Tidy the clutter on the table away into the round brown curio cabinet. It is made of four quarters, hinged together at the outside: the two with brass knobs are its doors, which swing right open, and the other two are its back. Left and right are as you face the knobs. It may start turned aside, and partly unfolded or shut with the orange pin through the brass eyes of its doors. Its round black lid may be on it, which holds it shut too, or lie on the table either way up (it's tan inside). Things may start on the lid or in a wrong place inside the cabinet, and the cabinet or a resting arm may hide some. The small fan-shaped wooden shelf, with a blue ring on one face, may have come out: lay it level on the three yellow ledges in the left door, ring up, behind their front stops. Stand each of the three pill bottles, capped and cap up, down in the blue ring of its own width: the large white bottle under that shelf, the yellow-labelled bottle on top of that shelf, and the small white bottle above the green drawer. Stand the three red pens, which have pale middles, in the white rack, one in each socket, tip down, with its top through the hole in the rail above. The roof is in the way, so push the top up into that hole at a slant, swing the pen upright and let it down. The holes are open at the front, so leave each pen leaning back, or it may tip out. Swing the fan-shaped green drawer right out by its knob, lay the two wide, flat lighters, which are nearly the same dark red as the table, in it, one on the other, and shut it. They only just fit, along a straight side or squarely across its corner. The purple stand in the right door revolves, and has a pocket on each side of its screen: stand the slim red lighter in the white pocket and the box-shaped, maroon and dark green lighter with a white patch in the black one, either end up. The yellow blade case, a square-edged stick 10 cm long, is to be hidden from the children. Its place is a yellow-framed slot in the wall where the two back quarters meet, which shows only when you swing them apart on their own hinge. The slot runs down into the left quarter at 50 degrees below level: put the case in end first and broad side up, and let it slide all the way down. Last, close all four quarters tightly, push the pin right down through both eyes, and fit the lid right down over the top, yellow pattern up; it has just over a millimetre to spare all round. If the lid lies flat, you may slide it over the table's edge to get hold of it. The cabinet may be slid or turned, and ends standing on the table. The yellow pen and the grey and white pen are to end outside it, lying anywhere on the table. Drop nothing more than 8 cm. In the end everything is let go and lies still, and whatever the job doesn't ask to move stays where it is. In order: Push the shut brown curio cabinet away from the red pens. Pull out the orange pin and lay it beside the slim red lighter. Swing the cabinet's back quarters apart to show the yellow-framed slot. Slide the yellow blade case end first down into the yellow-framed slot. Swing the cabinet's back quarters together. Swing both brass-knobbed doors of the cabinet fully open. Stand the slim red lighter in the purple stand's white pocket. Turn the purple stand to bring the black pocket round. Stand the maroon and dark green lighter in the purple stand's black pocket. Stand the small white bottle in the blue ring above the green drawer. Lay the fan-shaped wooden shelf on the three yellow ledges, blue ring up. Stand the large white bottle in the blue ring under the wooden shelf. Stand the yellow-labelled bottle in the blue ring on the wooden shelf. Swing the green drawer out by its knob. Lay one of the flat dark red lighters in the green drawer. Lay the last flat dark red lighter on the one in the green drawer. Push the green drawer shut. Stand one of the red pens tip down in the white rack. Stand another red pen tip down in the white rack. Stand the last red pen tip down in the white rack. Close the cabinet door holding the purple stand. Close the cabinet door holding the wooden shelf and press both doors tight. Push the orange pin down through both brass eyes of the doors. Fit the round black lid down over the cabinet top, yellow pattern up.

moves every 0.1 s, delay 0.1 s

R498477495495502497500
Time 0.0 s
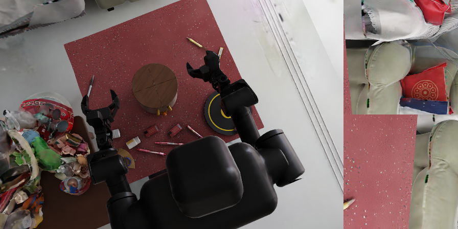C582 R525797356455554571585501553094e587765239 L425770312479527594598499522095e466763175

R496454491489503495500
R483436485490503496500
R486460489496502498500e476500529
R490482497e494499510
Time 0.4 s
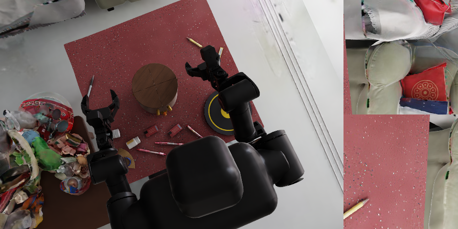C582 R523783351462567564587502549094e579766249 L425770312479527594598499522095e466763175

R503499501
R502500501
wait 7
R504508488499492497500
R509516475498485494500
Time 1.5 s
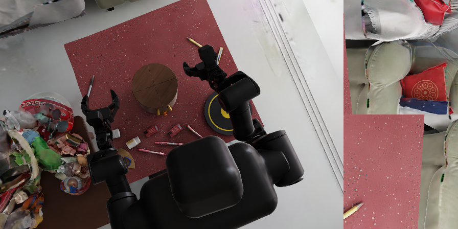C582 R522782350461567564586502551094e580766251 L425770312479527594598499522095e466763175

R512520469498483492500
R510520468498483492500
R505512480499489495500
R505512479498490496500
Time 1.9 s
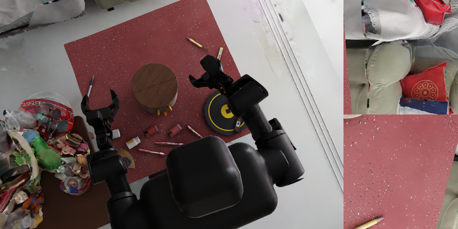C582 R527789339455572553573495568094e598762250 L425770312479527594598499522095e466763175

R505515472497486495500
R506513478498489495500e532486504
R500509476497495495500e512494501
R497508469496499495500
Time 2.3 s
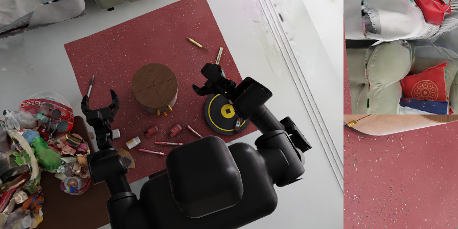C582 R529793331454577544562493578094e609758251 L425770312479527594598499522095e466763175

R492507461495498495500
R489504461494502496500
R489501464493507495500
R490498465493511494500e489503520
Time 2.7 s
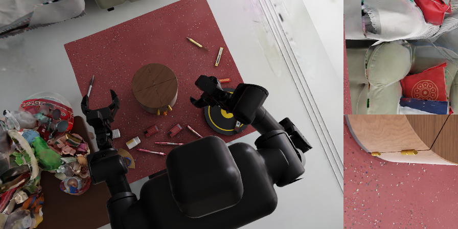C582 R526797317457581540561494579094e609758251 L425770312479527594598499522095e466763175

R492495470494509495500e493501518
R488493465492511495500e483506511
R484494461490513495500e481507509
R481497459490514495500e492500519
